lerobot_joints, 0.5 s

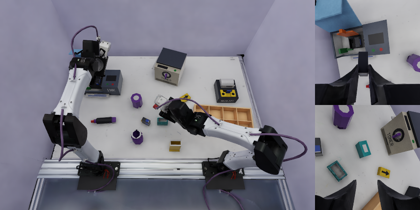R joints 55 75 46 -8 21 -21, 264 -56 139, 72 39 -58, 69 -55 48, 47. L joints -4 94 94 -48 -9 13, 423 302 232, 66 9 -74, -15 -95 -26, 20. Camera -150 10 957, 47 1 -88, 0 -100 -1
{"right_j1.pos": 54.5, "right_j2.pos": 75.5, "right_j3.pos": 46.0, "right_j4.pos": -8.4, "right_j5.pos": 21.4, "right_j6.pos": -20.9, "right_grip.pos": 55, "left_j1.pos": -3.7, "left_j2.pos": 94.0, "left_j3.pos": 94.2, "left_j4.pos": -47.7, "left_j5.pos": -8.5, "left_j6.pos": 13.3, "left_grip.pos": 23}

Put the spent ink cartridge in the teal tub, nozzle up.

{"right_j1.pos": 54.8, "right_j2.pos": 75.6, "right_j3.pos": 45.9, "right_j4.pos": -8.4, "right_j5.pos": 21.2, "right_j6.pos": -20.8, "right_grip.pos": 55, "left_j1.pos": -5.9, "left_j2.pos": 103.3, "left_j3.pos": 103.5, "left_j4.pos": -62.2, "left_j5.pos": 3.9, "left_j6.pos": -8.2, "left_grip.pos": 0}
